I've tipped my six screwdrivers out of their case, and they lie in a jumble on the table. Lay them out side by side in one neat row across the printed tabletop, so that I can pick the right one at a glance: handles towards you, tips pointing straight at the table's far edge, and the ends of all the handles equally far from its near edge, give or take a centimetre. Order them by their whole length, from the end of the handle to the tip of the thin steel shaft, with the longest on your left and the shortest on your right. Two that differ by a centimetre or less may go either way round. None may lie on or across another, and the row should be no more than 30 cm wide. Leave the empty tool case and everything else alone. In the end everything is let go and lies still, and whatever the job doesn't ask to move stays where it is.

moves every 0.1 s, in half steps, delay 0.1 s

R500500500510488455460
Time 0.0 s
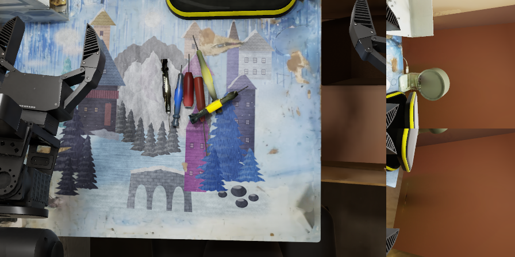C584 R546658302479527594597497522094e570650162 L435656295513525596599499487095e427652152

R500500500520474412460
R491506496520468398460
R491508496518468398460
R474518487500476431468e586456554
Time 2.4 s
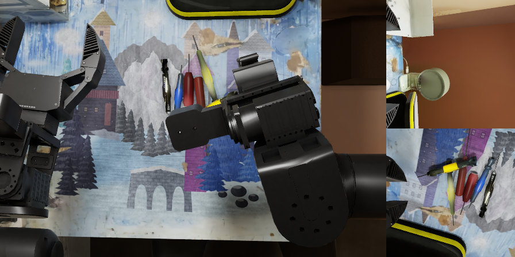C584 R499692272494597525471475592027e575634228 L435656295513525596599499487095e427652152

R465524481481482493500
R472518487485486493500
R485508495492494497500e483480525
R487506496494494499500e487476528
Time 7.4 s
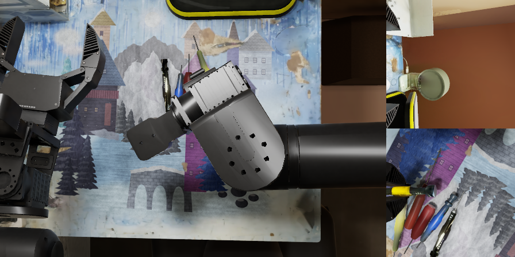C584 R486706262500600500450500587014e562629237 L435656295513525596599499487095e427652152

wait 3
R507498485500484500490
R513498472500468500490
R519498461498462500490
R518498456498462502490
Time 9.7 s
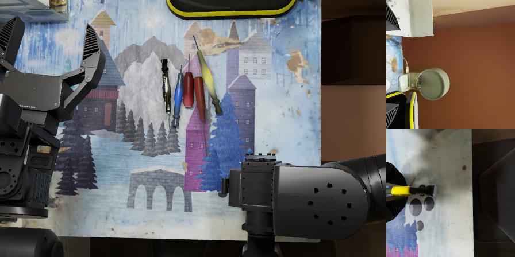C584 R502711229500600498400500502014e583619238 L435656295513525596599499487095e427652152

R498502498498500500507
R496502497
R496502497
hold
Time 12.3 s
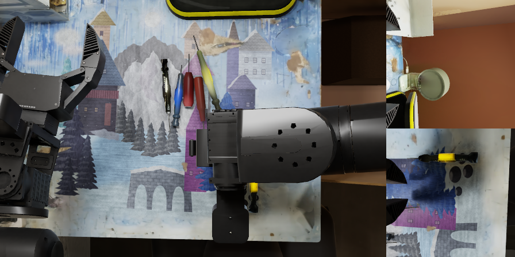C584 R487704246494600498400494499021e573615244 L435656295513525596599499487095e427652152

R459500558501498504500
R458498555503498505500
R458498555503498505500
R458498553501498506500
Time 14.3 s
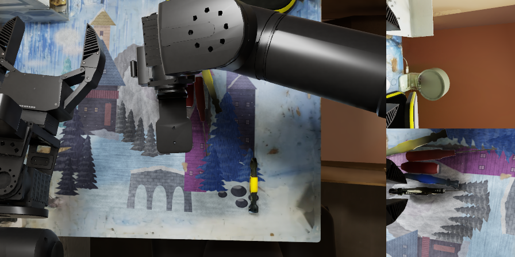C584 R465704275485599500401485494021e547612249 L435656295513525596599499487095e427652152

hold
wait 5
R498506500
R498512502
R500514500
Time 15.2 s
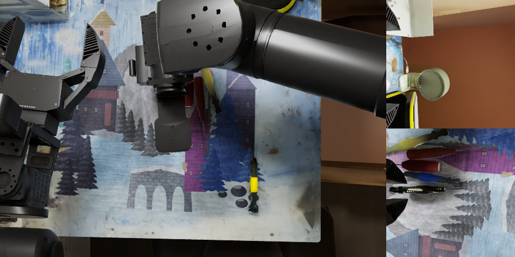C584 R464704276484599500401484494021e546612249 L435656295513525596599499487095e427652152

R502518498
R502518498
R502516498
R502516498
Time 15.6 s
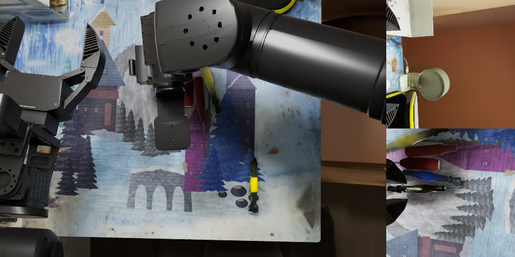C584 R463706276484599500401484494021e544612248 L435656295513525596599499487095e427652152

R501518496
R503518496
R503518496
R500518498e494518491
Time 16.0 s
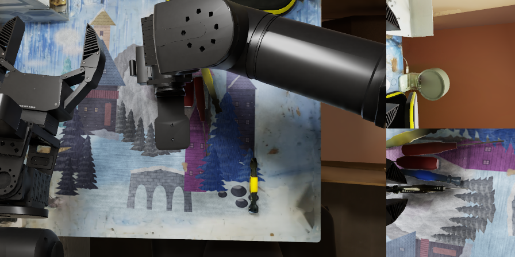C584 R463708276484599500401484494021e543613247 L435656295513525596599499487095e427652152

R501518496e494518489
R499512496
R500506498
R500504498500498500478
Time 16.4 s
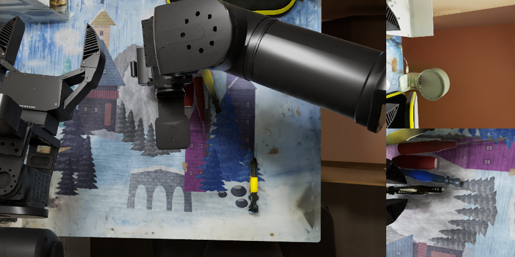C584 R463711276485599500401485494021e541615246 L435656295513525596599499487095e427652152

R502504498500498500478
R502504498500500500486
R502504498500500500487
R502504498500500500487
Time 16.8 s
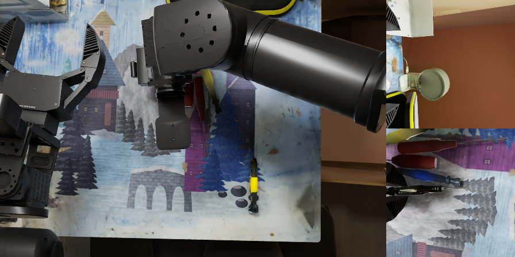C584 R463711276484599500401484493014e541615246 L435656295513525596599499487095e427652152

R502504498500500500487
R502498498
R504492499
R504486499
R502482502
R499484504
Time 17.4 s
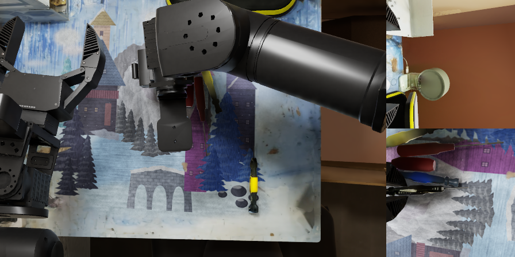C584 R463710275485599500401485493014e543615246 L435656295513525596599499487095e427652152

R499490504
R500494502
R502496502
R502496502
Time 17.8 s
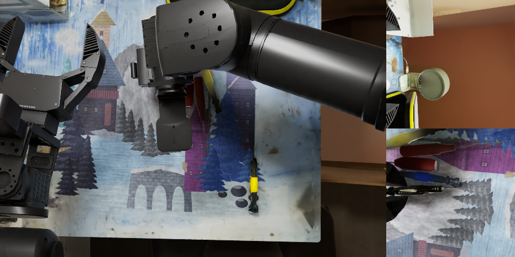C584 R463709275485599500401485493014e543615247 L435656295513525596599499487095e427652152

R500496502
R500496502
hold
hold
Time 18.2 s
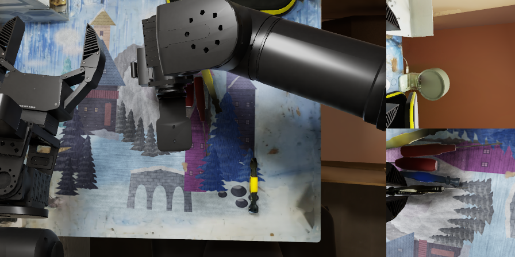C584 R463708275484599500401485493014e544615247 L435656295513525596599499487095e427652152

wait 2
R509482496500500502490
R516464491499500504490
R529458485497502516490
R536458478495502528490
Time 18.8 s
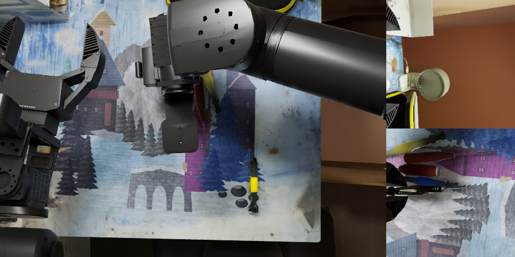C584 R466703274481598500402481494014e551614247 L435656295513525596599499487095e427652152

R549468474493506529490
R548472470491508529490
R550476468487510528490
R552478471485514528490
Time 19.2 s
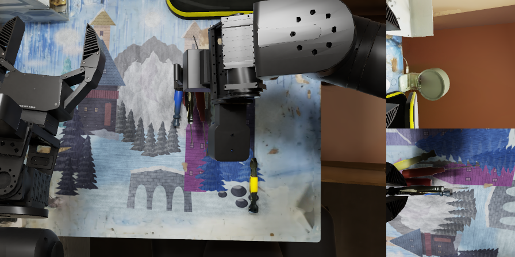C584 R476696270461592496408461501014e574614244 L435656295513525596599499487095e427652152

R554482469481516525490
R555484467480518523490
R555488467476518518490
R553490465475520516490
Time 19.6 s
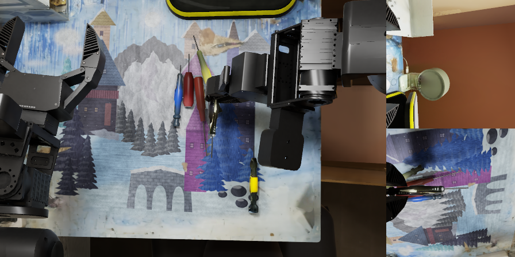C584 R487692265445583490417447518014e591614236 L435656295513525596599499487095e427652152

R548492462476522508490e553504453
R547494454473522501490
R522494467456548494490
R508500489440574485490
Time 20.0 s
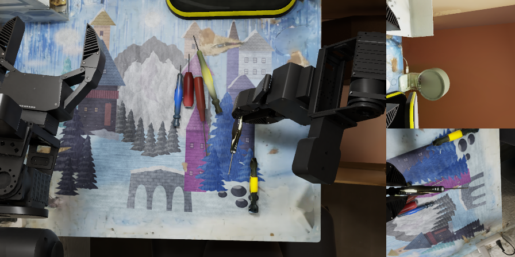C584 R497690258439578485426451546014e602614227 L435656295513525596599499487095e427652152

R496500487434580484490
R498500489434582484490
R496498491434582484490
R495498495436582484490e475542489
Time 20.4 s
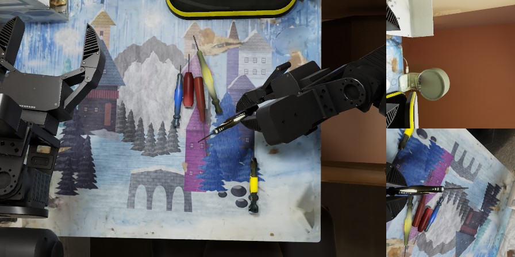C584 R498690257440578484469495595014e603617223 L435656295513525596599499487095e427652152

R492496497436582484490e461556489
R492496499435584486490
R495496505436584484490
R499498506436586484490
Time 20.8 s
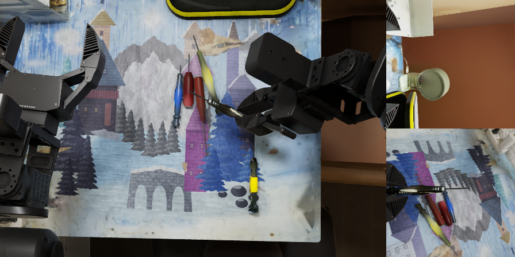C584 R497690256440579484531541586014e595627221 L435656295513525596599499487095e427652152

R499498506433588486490
R504502503422600482490e490522476
R508500479431586475490e514506476
R521506461438572462490e525500476
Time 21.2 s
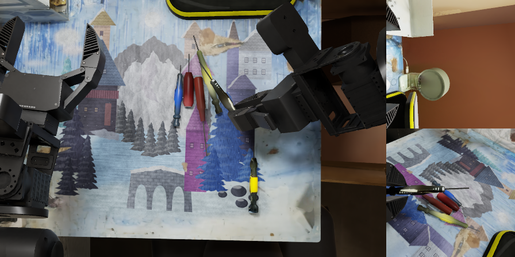C584 R494689257438577487558557558014e585637217 L435656295513525596599499487095e427652152

R528520436448554448490e518502481
R521528416462534442490e506502491
R505526405473514446490
R484516418485500459490
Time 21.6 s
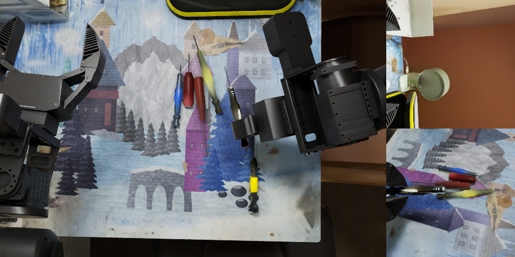C584 R496690251454588486586548518014e588637215 L435656295513525596599499487095e427652152

R481514438492502466490
R481518436492504468490e481492529
R489530435498510467490e495478540
R496534440506512469490
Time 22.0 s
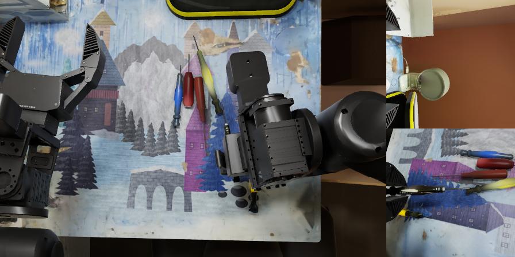C584 R493694236478595479596525511014e582639217 L435656295513525596599499487095e427652152

R496542442511516474490
R493546450516518477490e476496522
R494528464510508488490e483488527
R498528475507502493490
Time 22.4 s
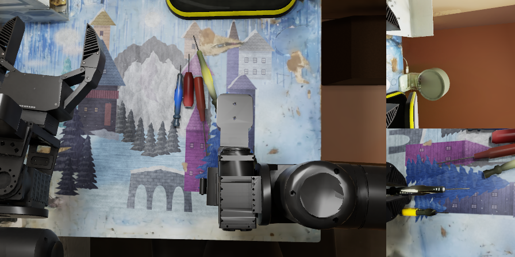C584 R492703226497599489600503498014e579637222 L435656295513525596599499487095e427652152

R502536486509506494490
R502530480505504495490
R501522486e492488521
R499520494e492478533
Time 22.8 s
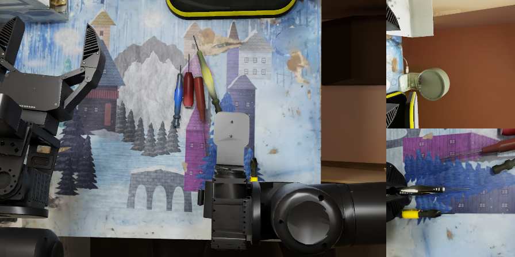C584 R492708223499600494600501495014e577637222 L435656295513525596599499487095e427652152

R504514501500498498514
R502506498500498498509
R500502500500500500506
hold
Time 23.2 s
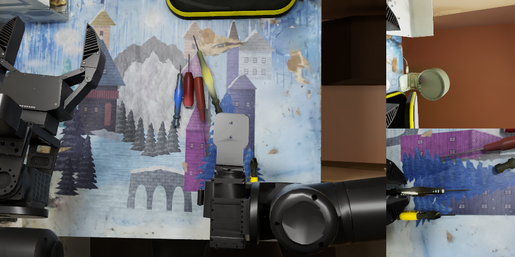C584 R492710223500600494600500496020e577635226 L435656295513525596599499487095e427652152

hold
hold
hold
R502492500
R502482500
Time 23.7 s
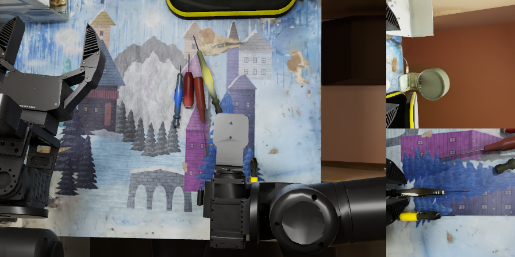C584 R492710223500600494600500496021e577635226 L435656295513525596599499487095e427652152

R500472502
R497466504e498472534
R497476504e496474532
R499490504
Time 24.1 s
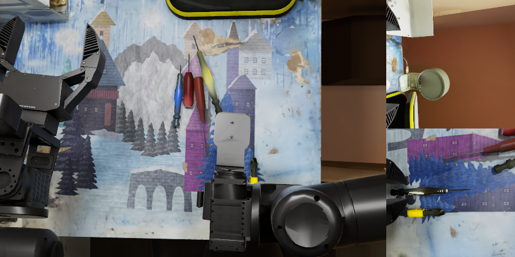C584 R492705223500600493600500495021e577632229 L435656295513525596599499487095e427652152

hold
hold
hold
R493498517500496500500
R485498538502494500500
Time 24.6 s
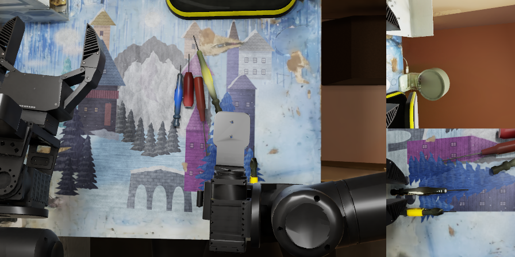C584 R492704224500600493600500496021e576630231 L435656295513525596599499487095e427652152

R479498559506494501500
R477498563504494501500e471460548
R476498565504494501500e466454551
R481498570507494497500
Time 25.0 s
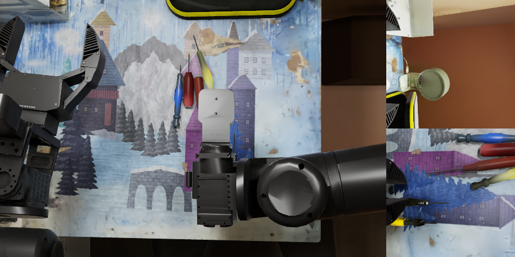C584 R488704233499600495600501501021e572626237 L435656295513525596599499487095e427652152

R483500562504494499500
R479500561504494501500
R481498562504494501500e470466529
R483498552e471466527
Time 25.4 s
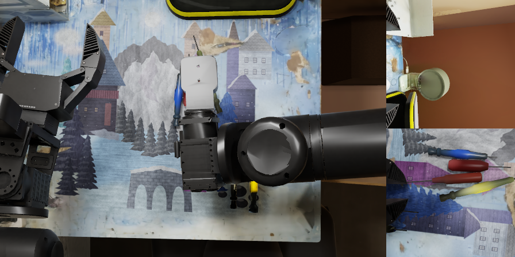C584 R484704245499600497600501506021e567621242 L435656295513525596599499487095e427652152

R490498543504496499500
R494500521
R493500517
R493500519500498498500
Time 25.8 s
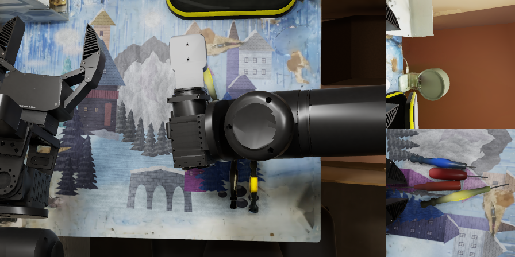C584 R481704252500600499600500508021e563616246 L435656295513525596599499487095e427652152

R494500521e486482512
R495498517e488482512
R497500518502498500500
R495500515
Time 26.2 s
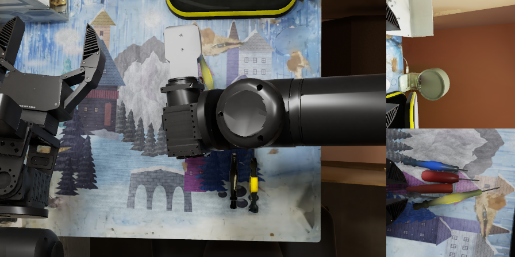C584 R480704256500600499600500509021e560614247 L435656295513525596599499487095e427652152

R495500515
R496500511
R497500506
hold
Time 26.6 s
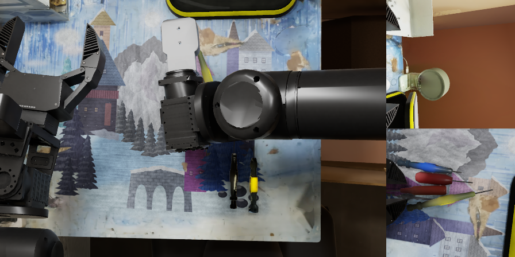C584 R480704258500600500600500510021e559613248 L435656295513525596599499487095e427652152

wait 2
R500504502
R500510502
R502512500
R503514496
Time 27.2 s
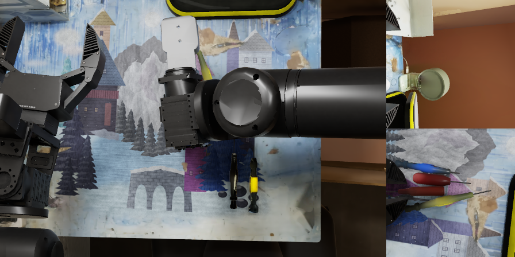C584 R479705258500600500600500510021e559613248 L435656295513525596599499487095e427652152

R503516496
R503514496
R502516498
R500518498
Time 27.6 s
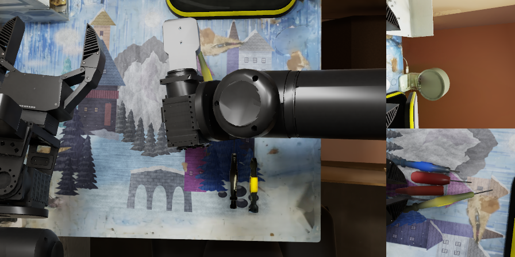C584 R479707258500600500600500510021e558614248 L435656295513525596599499487095e427652152

R503514496
R503514496
R502516498
R502516498
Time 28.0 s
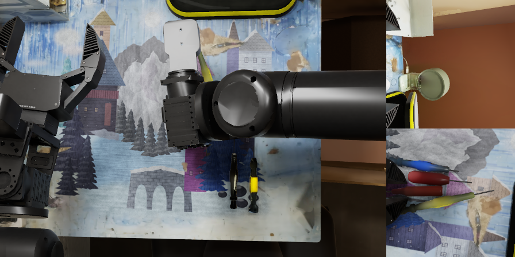C584 R479709258500600500600501510021e557615247 L435656295513525596599499487095e427652152

R503510496
R503508496
R500506498500498500479
R500504498500498498479
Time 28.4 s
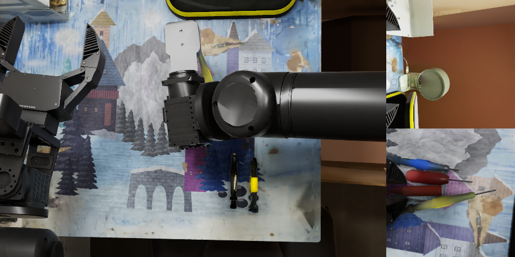C584 R479711258500600500600500510018e557616247 L435656295513525596599499487095e427652152

R502502498500500498486
R502502498500500500486
R504502499500500500486
R502496498
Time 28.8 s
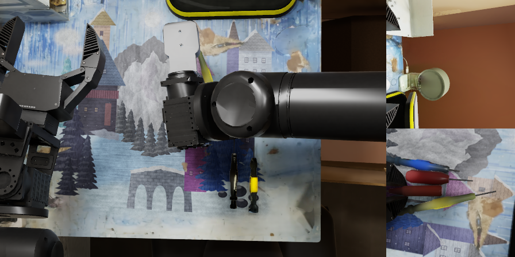C584 R479711258500600500599500510015e557616247 L435656295513525596599499487095e427652152

R502490498
R500486500
R499482504
R497484504
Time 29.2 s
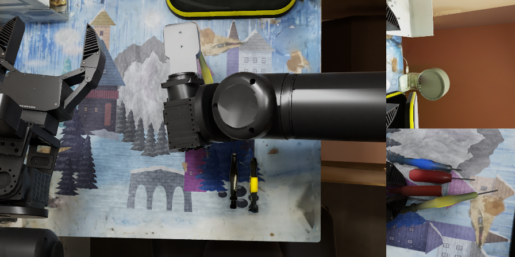C584 R480710257500600500599500511015e557615247 L435656295513525596599499487095e427652152

R497490504
R500494502
R500496502
R500496502
